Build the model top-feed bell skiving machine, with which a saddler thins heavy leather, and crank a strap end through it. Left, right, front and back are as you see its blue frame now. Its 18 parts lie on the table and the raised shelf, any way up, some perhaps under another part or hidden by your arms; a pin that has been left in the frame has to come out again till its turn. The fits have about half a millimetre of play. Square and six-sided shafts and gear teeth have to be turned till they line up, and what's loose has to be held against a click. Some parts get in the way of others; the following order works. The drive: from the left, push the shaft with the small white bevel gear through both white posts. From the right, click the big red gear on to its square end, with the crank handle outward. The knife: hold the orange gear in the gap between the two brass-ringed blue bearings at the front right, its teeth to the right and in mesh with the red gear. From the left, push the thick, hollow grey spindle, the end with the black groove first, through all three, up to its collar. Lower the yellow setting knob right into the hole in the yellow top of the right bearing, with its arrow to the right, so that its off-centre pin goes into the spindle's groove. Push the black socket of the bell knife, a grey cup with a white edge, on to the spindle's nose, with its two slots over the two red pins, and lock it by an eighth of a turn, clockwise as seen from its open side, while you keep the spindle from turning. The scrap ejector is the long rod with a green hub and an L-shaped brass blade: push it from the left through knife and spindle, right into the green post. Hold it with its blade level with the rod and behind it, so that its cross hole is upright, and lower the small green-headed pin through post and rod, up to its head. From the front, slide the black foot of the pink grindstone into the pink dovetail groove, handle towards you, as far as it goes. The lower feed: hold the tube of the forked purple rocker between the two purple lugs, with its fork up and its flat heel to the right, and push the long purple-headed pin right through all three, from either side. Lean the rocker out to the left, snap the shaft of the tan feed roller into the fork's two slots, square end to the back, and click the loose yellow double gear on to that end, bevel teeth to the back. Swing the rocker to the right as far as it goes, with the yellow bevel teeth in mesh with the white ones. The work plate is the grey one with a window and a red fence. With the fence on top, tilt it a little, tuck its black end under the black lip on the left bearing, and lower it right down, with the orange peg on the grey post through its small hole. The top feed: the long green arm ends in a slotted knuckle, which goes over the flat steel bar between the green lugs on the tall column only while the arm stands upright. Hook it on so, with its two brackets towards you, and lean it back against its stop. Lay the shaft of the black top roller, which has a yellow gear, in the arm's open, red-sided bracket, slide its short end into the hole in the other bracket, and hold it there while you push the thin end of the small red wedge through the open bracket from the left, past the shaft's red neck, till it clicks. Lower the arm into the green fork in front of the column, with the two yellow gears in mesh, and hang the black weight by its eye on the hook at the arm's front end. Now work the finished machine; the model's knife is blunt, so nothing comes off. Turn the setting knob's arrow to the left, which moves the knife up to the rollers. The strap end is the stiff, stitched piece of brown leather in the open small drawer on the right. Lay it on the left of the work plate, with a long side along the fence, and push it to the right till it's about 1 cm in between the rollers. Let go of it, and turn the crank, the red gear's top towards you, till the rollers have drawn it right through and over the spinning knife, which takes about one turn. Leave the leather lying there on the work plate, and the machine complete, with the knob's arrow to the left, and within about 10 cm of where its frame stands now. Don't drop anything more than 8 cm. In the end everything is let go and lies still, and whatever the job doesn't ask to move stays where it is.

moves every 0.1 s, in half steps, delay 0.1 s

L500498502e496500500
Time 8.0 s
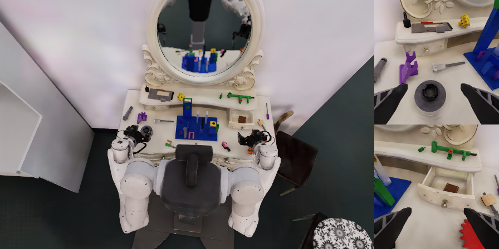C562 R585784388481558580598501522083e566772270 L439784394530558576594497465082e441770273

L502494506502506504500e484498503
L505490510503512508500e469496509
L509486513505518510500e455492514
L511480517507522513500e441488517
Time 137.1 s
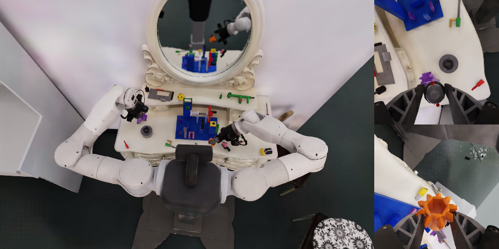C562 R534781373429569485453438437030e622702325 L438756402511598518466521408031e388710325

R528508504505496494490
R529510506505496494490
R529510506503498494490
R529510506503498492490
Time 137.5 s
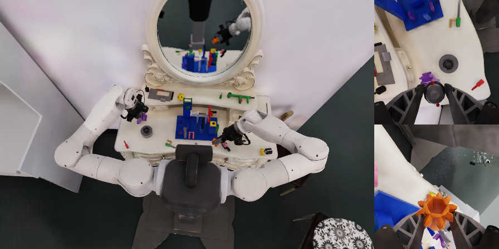C562 R540784374434574485452443433030e622702324 L438756402511598518466521408031e388710325

R531510506505498492490
R529510506505496494490e500486498
R523508506504498496490e498486502
R525508506503498494490
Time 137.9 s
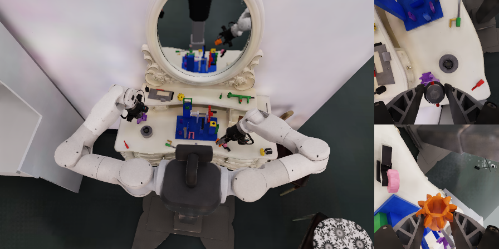C562 R545786375438577486450447431030e622701323 L438756402511598518466521408031e388710325

R527506506503498494490
R529508506503498494490
R529508506503498494490
R529508506503498494490
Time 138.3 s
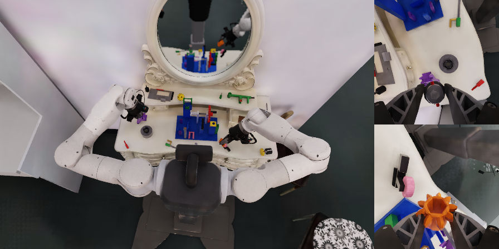C562 R551787376442581486449452429030e623699323 L438756402511598518466521408031e388710325

R529508508503498494490
R529510508503498492490
R525508506503498494490
R524508504503498494490
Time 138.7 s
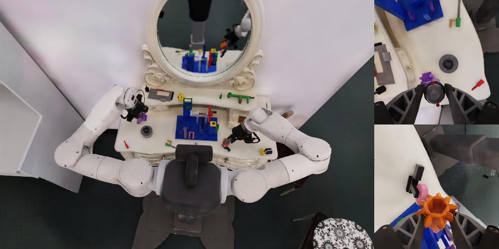C562 R556789377447584487448456427030e623699322 L438756402511598518466521408031e388710325

R529508506503498494490
R529508506503498494490e498488500
R529508508503498494490e498488500
R529508506503496494490
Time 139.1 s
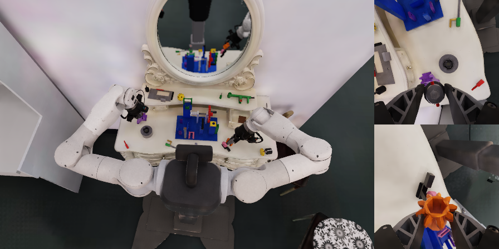C562 R562791378451587488448460425030e623698322 L438756402511598518466521408031e388710325

R529508506503496494490
R529510506503498494490
R525508506503498494490
R525508506503498494490
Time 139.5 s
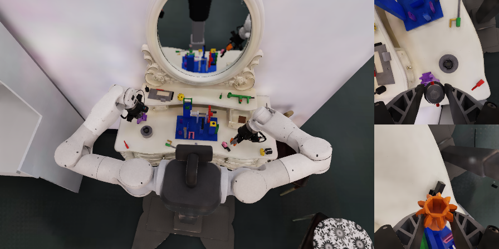C562 R568793379456589489448464423030e623697322 L438756402511598518466521408031e388710325

R527508506503498494490
R529508506503498494490
R529508506503498494490
R529508506505498494490
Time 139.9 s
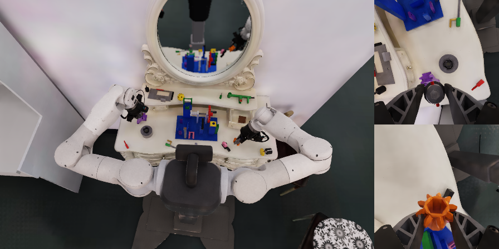C562 R573795380461591490447469421030e623697321 L438756402511598518466521408031e388710325

R529510506505498494490
R529510506503498494490
R525508506504498496490
R524508504504496496490
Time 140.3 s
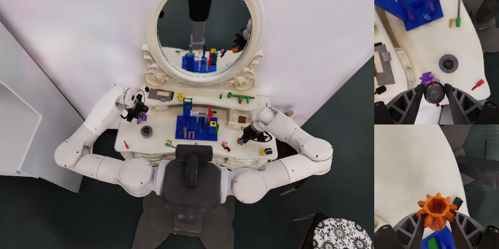C562 R579797381465593492447473419030e623697321 L438756402511598518466521408031e388710325

R524510504503496494490
R524512504501498494490
R522512504502498496490
R520510504502498496490
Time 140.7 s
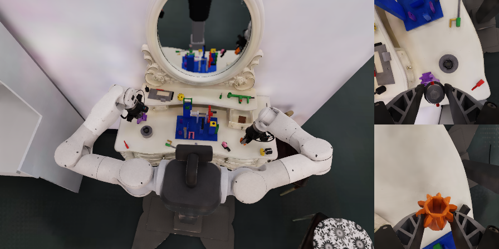C562 R584798382469595493448477418030e623697321 L438756402511598518466521408031e388710325

R516510503502498496490
R514508503502498496490
R514510501502498496490
R514508501
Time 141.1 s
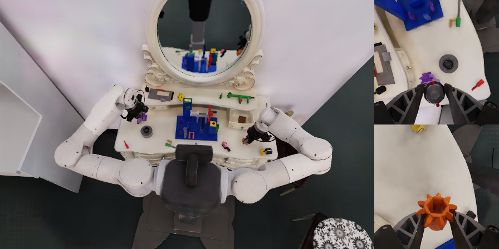C562 R587800383472596494448479417030e623697321 L438756402511598518466521408031e388710325

R512508501502498498490
R506504501
R502506500
R502510500
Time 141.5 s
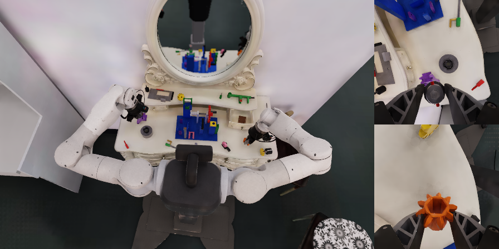C562 R588801383473596494449480416030e623697322 L438756402511598518466521408031e388710325

R502512500
R500510500
R500510500
R498510500
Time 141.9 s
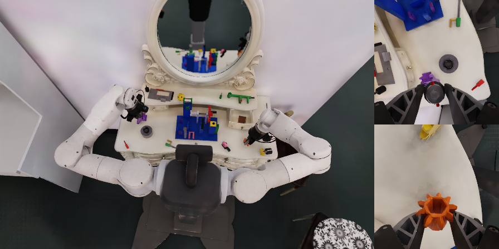C562 R589803383473596494449480416030e622697322 L438756402511598518466521408031e388710325

R498510502502500498490
R498508502
R498508500
R500510500
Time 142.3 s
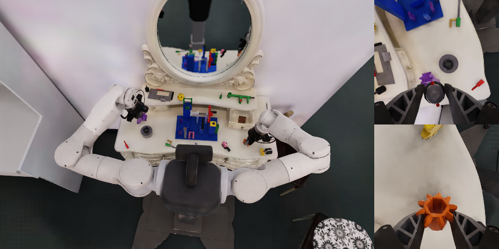C562 R589805383474597494449482416030e622698323 L438756402511598518466521408031e388710325

R500510502
R498506500
hold
hold
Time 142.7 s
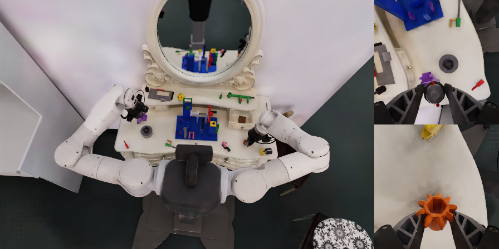C562 R589806383475597494449482416030e622698324 L438756402511598518466521408031e388710325

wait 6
R500504500
R502508502
R502508502
R502506502
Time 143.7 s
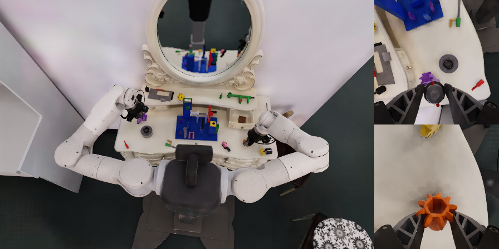C562 R589807383474596495449482416030e622699324 L438756402511598518466521408031e388710325

R500506500
R500506500
R500506502
R502506502
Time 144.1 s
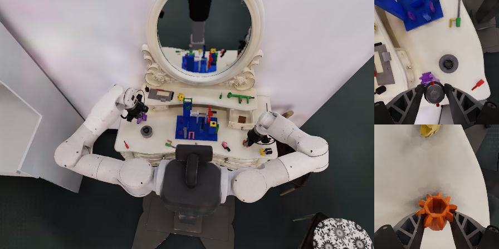C562 R589808383474596495449481416030e622699324 L438756402511598518466521408031e388710325

R500500500
R500500500
R500498500
hold
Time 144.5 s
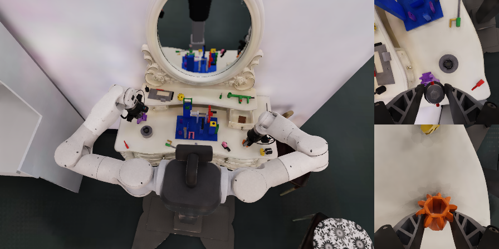C562 R589808383474596495449482416030e622699325 L438756402511598518466521408031e388710325

hold
R502500500500500500514
R502500500500500500513
R502500498500500500512
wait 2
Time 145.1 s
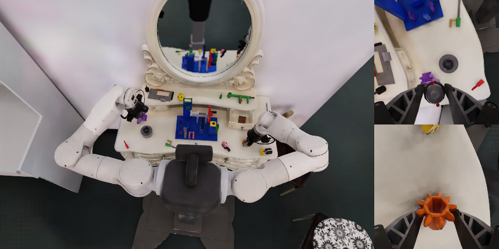C562 R589808383474596495449482416042e622699324 L438756402511598518466521408031e388710325

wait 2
R506482501
R510462503
R519436506
R521422506
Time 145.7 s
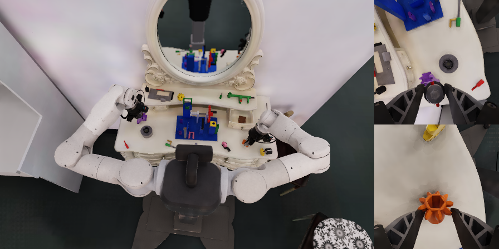C562 R591801383474596494449481416042e623697322 L438756402511598518466521408031e388710325

R513448509
R505482508
hold
hold
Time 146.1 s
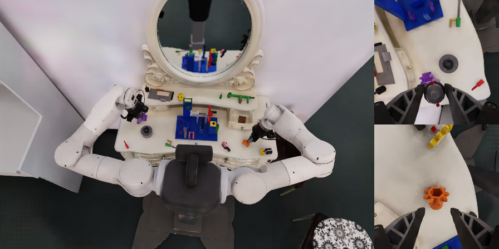C562 R592795384474596495449482416042e623695319 L438756402511598518466521408031e388710325

hold
R500456500493500493508
R498410500489498487508
R491404513486494479505
R491426513484494473500
R487462511481494467500
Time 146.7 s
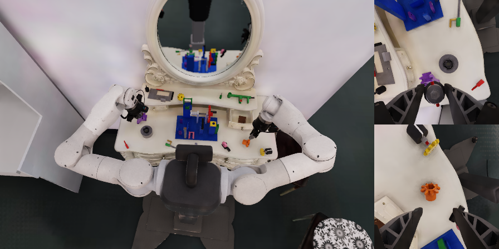C562 R592781383484598485448479417050e620688322 L438756402511598518466521408031e388710325

R487488511483494467500
R486512505488494477500e443462567
R490524505493494485500e454474552
R500530502493496485500
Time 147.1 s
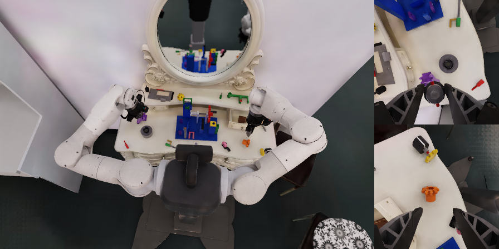C562 R589779385504597475447481417050e610679335 L438756402511598518466521408031e388710325

R496530502493496487500
R494528502495496488500
R496516502498498494500
R496514500e475488518
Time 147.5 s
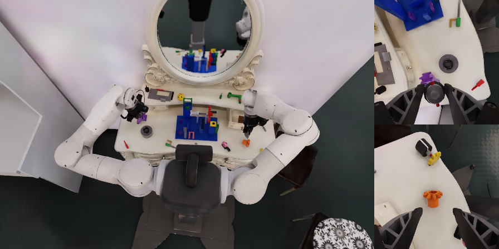C562 R589784386513595472448482417050e604679342 L438756402511598518466521408031e388710325

R498516500500500498500e472486520
R504518500500498494500
R500518500
R498516500498498498500
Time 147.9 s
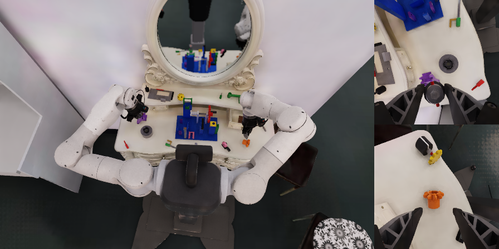C562 R589787386514595471448483417050e601678345 L438756402511598518466521408031e388710325

R498514502e475494518
R496514502e473490518
R504510502500500496500
R502508502
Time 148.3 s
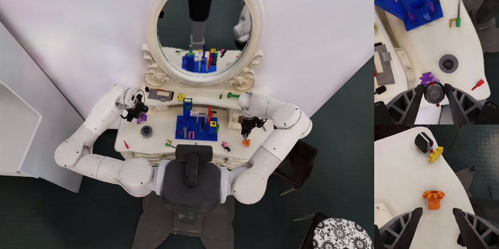C562 R588790386515594471448483416050e597678348 L438756402511598518466521408031e388710325

R500510500
R498510500500500498500e479494514
R498510500e473492516
R502508502500498496500
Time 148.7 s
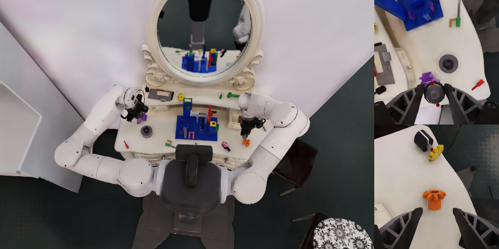C562 R588793386516594470448483416050e595678350 L438756402511598518466521408031e388710325

R502508502
R498510500
R498510500
R496510500498498498500e477496514
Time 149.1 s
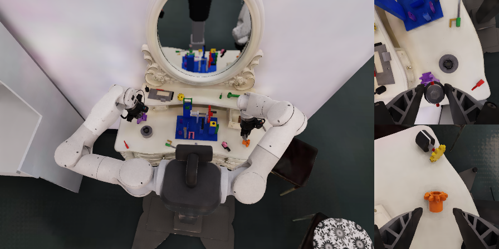C562 R589794386517594470448483416050e593677351 L438756402511598518466521408031e388710325

R496510502e473494516
R502508502
R502504500
hold
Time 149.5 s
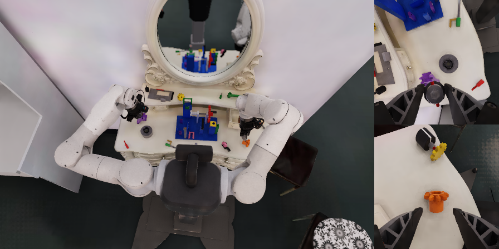C562 R589796386518593470448483416050e592676351 L438756402511598518466521408031e388710325

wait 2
R500480498513498507500
R502460496525496514500
R503460490532496517500
R503472486532494517500
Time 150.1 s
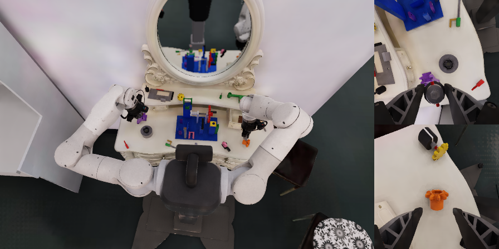C562 R589790386512598484452492413050e599672342 L438756402511598518466521408031e388710325

R504486482528496518500e555484417
R504494482523496516500e544492428
R505498484519498512500
R503502488517498511500
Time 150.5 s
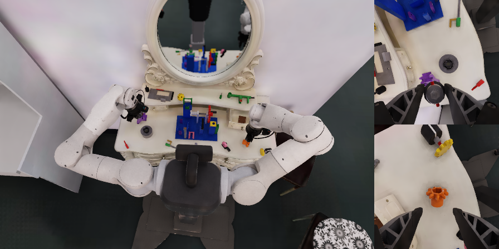C562 R590789383502600502455503411050e609670328 L438756402511598518466521408031e388710325

R501504490515498509500
R501506490515498509500
R501506492515498509500
R501504494508500505500
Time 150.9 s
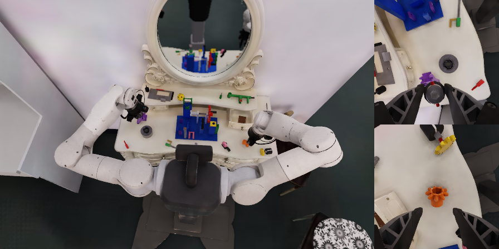C562 R591790381495599513456510411050e614672319 L438756402511598518466521408031e388710325

R500504498504500504500
R500506500506498503500
R500510498506498503500
R500510498506498503500
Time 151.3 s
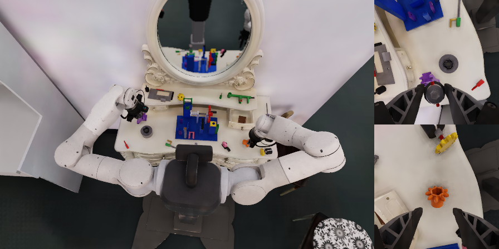C562 R591791381493598517456512411050e617674316 L438756402511598518466521408031e388710325

R498510498506498505500
R498510498506500505500
R500508498506500503500
R500508498506500503500
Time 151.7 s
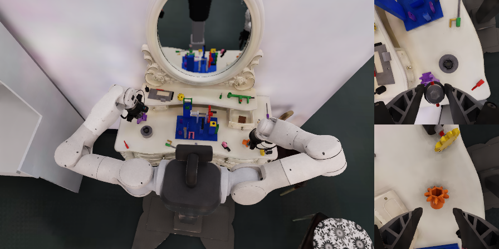C562 R591793380490597521456515411050e618675314 L438756402511598518466521408031e388710325

R500508498506498503500
R500508498506498503500
R498506500
R498502500
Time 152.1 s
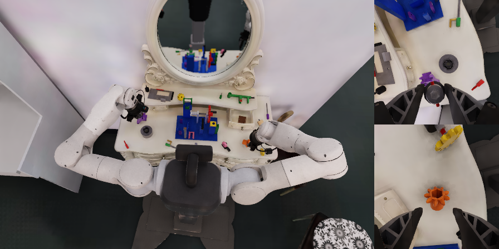C562 R591795380488596525457517412050e619677312 L438756402511598518466521408031e388710325

hold
hold
R496510502
R495520506
R497526506
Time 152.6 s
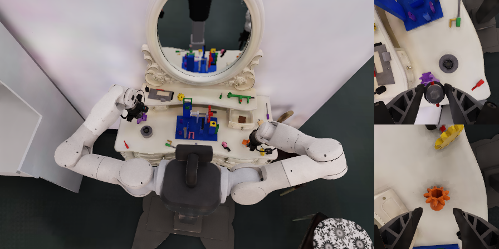C562 R591796381488596525457518411050e620678313 L438756402511598518466521408031e388710325

R499522506
R498520504
R498518504
R498514502
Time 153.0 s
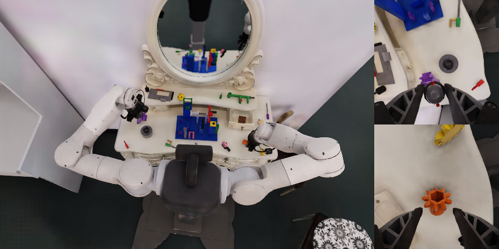C562 R590800382488596525457518411050e620681315 L438756402511598518466521408031e388710325

R498514502
R498514504
R498514504
R500512504
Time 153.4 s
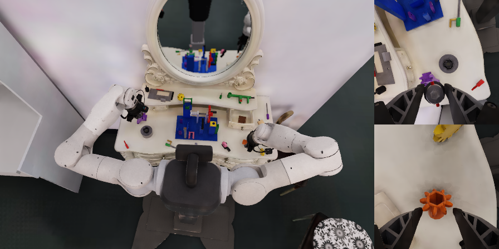C562 R589803382488596525457518411050e621683317 L438756402511598518466521408031e388710325

R500510502
R500510502
R498508502
R498508502
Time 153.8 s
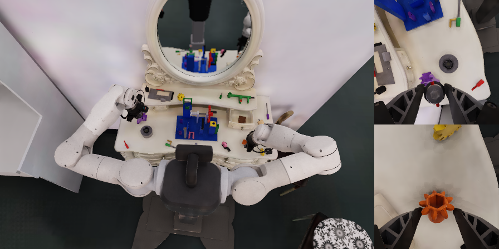C562 R589805383488596525457517411050e621685318 L438756402511598518466521408031e388710325

R498508504
R500510504
R500510504
R498510502
